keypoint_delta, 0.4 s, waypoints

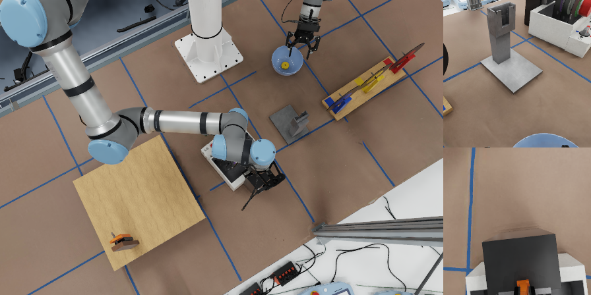R 132 1251 240, 0 100 0, -84 0 -54, 11. L 340 1294 762, -12 75 -65, -98 0 18, 75. Camera 1445, 0 97 26, 100 0 0

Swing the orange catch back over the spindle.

R500499500510500504490500497 L500500500495500501504500499
